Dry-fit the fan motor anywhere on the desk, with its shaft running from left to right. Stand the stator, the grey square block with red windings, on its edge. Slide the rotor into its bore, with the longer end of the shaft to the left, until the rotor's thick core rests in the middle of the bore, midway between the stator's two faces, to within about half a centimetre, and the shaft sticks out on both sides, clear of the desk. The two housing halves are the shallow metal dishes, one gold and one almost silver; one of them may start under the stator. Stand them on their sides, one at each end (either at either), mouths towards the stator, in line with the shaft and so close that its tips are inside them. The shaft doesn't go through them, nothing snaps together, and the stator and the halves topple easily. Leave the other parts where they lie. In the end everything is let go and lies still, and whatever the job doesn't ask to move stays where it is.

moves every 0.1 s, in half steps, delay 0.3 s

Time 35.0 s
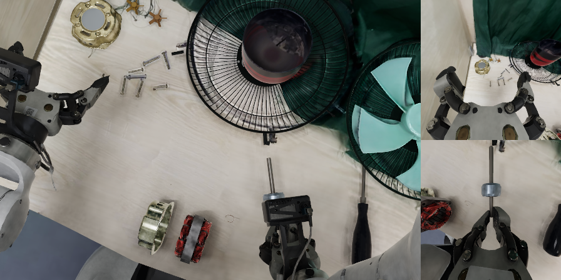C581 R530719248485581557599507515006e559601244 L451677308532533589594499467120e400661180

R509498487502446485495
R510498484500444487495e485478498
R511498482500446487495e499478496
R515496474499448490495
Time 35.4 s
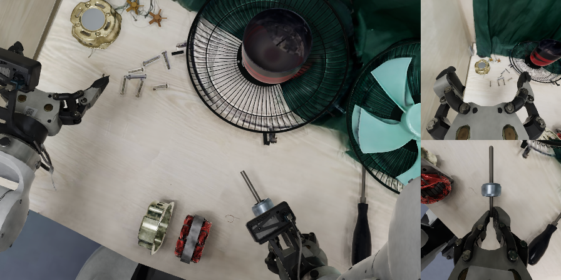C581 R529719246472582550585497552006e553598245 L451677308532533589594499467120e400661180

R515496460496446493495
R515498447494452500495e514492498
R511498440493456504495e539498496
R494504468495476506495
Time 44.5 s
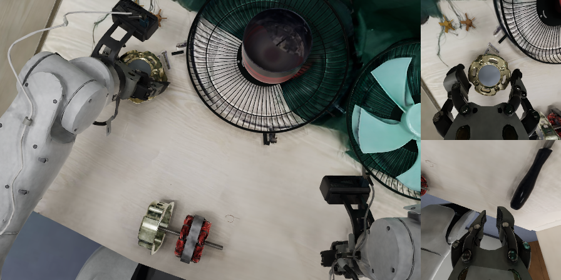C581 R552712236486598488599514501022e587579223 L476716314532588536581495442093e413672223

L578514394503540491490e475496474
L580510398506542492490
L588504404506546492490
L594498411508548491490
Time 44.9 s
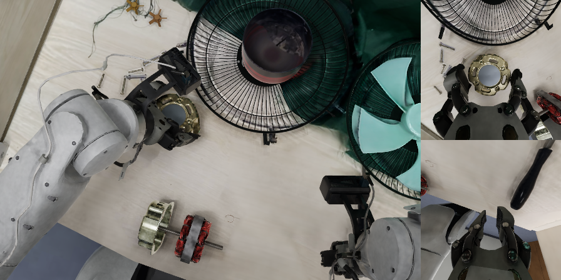C581 R552712236486598488599514501022e587579223 L491717292545586525561491421093e411672217

L600490423510550493490
L607484427510552493490
L589496448508542493490
L568512462507532496490
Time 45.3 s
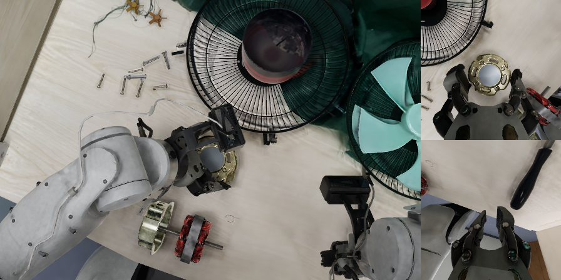C581 R552712236486598488599514501022e587579223 L506718275555583514536493407093e410672216

L532526482504516499490
L515528493502506499490
L501522502
L500508500
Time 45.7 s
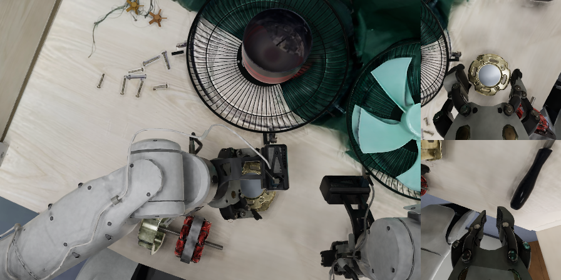C581 R552712236486598488599514501022e587579223 L523718262561579501505498400093e416673222

hold
hold
L501502502
L501506502499500498490
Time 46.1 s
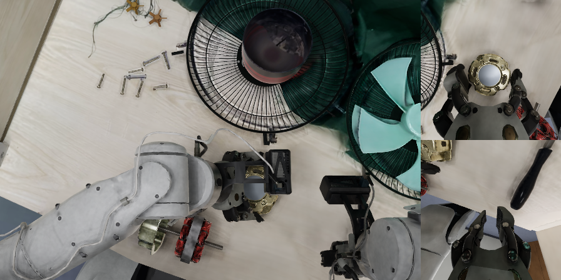C581 R552712236486598488599514501022e587579223 L524722261560580501503498400093e417673222

L501510502
L499512502
L499510502
L501510502
L498512501
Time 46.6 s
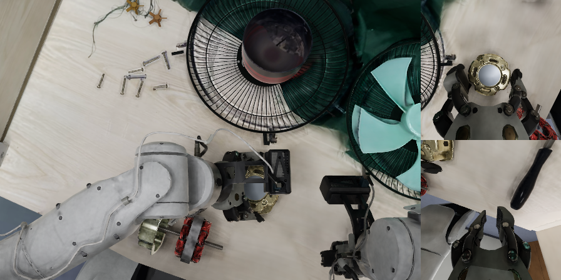C581 R552712236486598488599514501022e587579223 L524723261561579500503498400093e417673223

L500500500500500500490
L500500500
hold
hold
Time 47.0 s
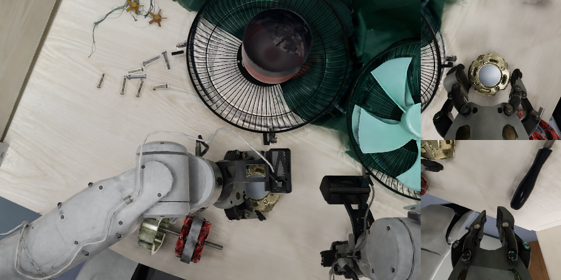C581 R552712236486598488599514501022e587579223 L525723262562578501503498400093e417673223

hold
R497500503496504501540 L500502500500500500520
R494500506492508500540 L500502500500500500520
R484504517484518501540 L496490499500500500518
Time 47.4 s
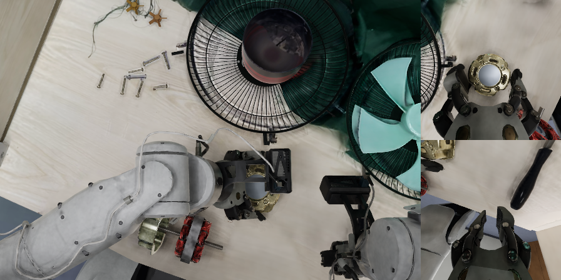C581 R552712236486598488599514501022e587579223 L525723262562578501503498400093e417673223

R476504524475526501540 L492480500500500500505
R470506532471532502540 L478460505498498501500
R467508535469534501533 L466446506498496501500
R460510541473530500517 L439442521490484501500
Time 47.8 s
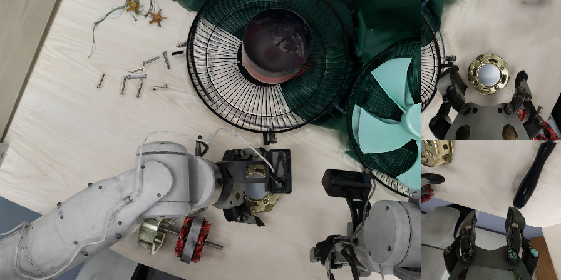C581 R551712237484597480598514488072e586582225 L525722262562579501503498400112e417673223

R450510549479528500506e482550531 L418450532480472504500
R437514559489524497500e478550530 L400448543483468493500
R425516569494520495500 L398442544488470481500
R415516576501510489500 L388440538506480479500
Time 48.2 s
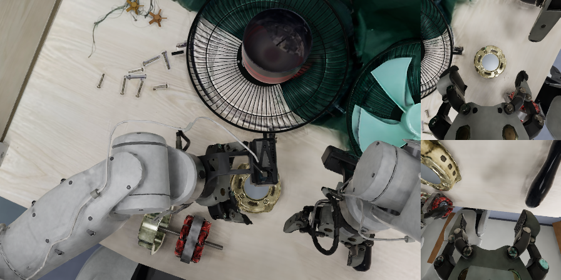C581 R545714245477591465592509463111e582589231 L516712264561580500511491401112e411672220

R413516579504504484500 L391434533523490478500
R425512563507498488500e439534533 L407450518524500490500
R443510547505494490500e450528522 L424470511524502503500
R470506524502496493500 L462484505516502504500
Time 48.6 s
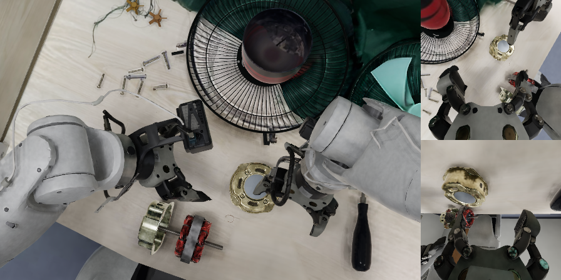C581 R531717259479591465587501451111e574597238 L496699272570570508525487404112e397668213

R484502509 L487496500
R496502501
R496502499
hold
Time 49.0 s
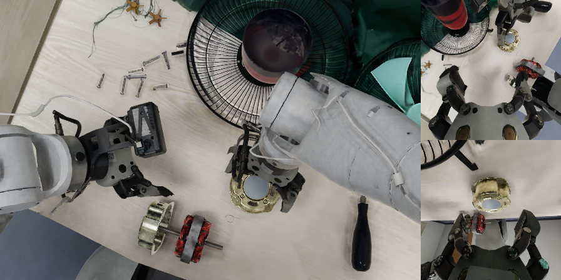C581 R522718266486593467588496453111e565601243 L485694273571568517524499403112e386661207

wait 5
R500508500
R499516498
R499520498501502502500
R501520498
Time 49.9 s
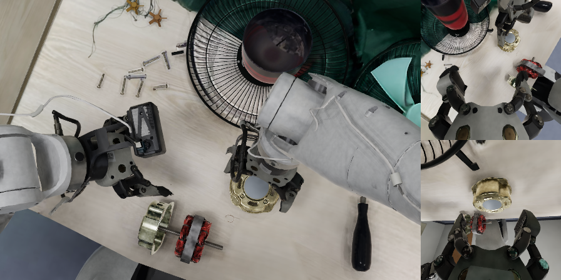C581 R522719266486593467588496453111e564602243 L484694273571568517524499403112e386661207

R503520497
R503520497
R503518497
R501516498498500501500
